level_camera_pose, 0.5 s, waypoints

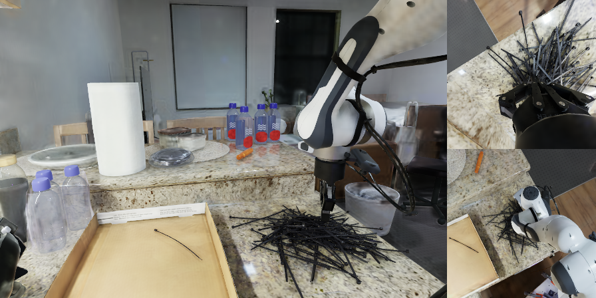R 272 359 654, 0 100 0, -27 0 -96, 3. Camera 399, 0 25 97, 100 1 0
R568590413500600500473500404003

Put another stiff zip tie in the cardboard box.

R563577412500600500473500404000
